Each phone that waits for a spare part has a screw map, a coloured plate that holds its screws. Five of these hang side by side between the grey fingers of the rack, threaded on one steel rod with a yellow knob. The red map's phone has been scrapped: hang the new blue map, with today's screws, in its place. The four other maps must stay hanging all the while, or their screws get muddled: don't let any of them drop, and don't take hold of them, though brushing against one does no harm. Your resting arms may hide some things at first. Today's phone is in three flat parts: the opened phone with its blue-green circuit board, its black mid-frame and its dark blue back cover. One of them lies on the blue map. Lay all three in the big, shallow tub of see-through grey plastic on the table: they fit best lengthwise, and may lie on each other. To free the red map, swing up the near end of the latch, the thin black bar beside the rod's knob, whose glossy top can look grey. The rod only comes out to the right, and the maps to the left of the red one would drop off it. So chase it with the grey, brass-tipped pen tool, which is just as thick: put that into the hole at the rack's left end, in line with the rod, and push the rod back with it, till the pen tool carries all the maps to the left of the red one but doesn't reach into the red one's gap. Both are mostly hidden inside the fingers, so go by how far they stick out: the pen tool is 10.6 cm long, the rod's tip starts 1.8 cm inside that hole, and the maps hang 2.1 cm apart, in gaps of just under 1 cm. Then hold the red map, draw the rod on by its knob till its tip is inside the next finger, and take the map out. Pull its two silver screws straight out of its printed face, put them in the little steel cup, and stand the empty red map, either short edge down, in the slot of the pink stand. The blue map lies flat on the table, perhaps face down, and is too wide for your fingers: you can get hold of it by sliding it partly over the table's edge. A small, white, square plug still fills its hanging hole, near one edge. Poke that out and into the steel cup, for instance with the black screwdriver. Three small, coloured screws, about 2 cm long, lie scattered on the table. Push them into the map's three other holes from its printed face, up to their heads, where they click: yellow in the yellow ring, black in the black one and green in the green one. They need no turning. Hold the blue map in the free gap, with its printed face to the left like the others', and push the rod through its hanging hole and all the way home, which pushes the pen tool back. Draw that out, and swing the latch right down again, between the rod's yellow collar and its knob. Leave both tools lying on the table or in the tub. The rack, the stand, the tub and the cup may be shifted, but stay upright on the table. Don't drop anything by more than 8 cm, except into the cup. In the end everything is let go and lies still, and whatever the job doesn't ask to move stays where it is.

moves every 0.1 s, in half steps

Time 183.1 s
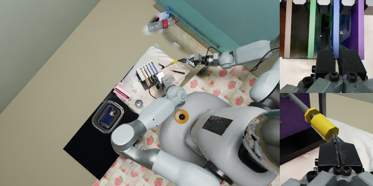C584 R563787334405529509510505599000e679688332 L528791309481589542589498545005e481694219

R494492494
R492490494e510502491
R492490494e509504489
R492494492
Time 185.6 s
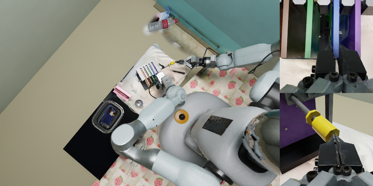C584 R558785331405530509511505599000e683692328 L528791309481589542589498545005e481694219

R488494493
R485494491
R483494491
R483494491e507518486
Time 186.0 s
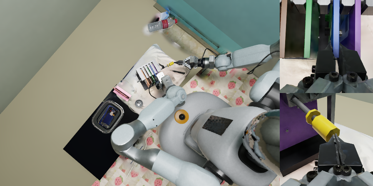C584 R556786330405530509511505599000e683694327 L528791309481589542589498546005e481694219

R483494489e507518484
R500500500500500500500
R500500500
hold
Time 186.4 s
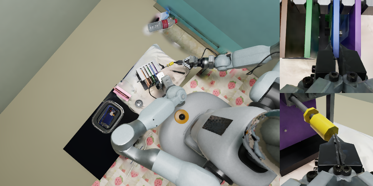C584 R556786331405530509511505599000e684695326 L528791309481589542589498546005e481694219

hold
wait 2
R502496500500500502500 L500498500500500500514
R506492502498498504500 L500498500500500500509
R506496500 L506482492500500500507
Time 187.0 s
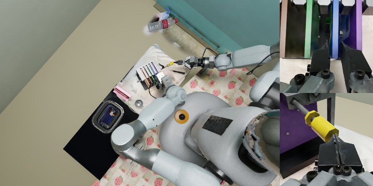C584 R556785331404528508510506599000e684695325 L528790309481589541589498546012e481694219

R506500502 L509466481
R504502502 L511458481
R504502502e509508487 L511462481
Re511510483 L495462484502514500500
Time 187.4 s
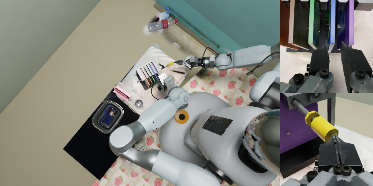C584 R556785331404528508510506599000e685695325 L530783306482589542590498543013e479690216

R502502502 L477460483504526500500
L457468484504532500511
L459480488502536500511
L451488489502536502508
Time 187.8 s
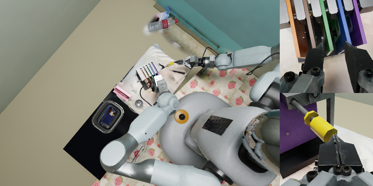C584 R556785331404528508510506599000e685696323 L524778304493588548598496520021e473680203

L451490489504536500500
Re507508488 L449494487502534500500
Re509510485 L445496489502532502500
L445500491502534502500
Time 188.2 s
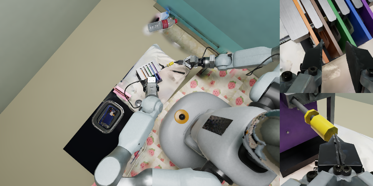C584 R556785331405529508510506599000e686697322 L517776302508586550600496492022e471671190

L443504489502534500500
L441506489502532500500
L439506489502532502500
L441506489504534502500
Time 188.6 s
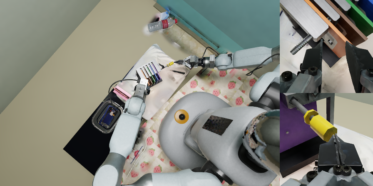C584 R556785331405529508510506599000e687697321 L509777299522585548594495466022e471666185

Re507510486 L439506491504534500500
Re509512483 L439510491502532500500
L440508493502532502500
L446508493504534502500
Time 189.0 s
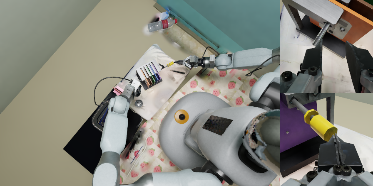C584 R556785331405529508510506599000e688698320 L501778297535583543582496442022e471663187

L446510493504534502500
L448512493502534502500
L450514493502534500500
Re505510488 L464510496502518500500
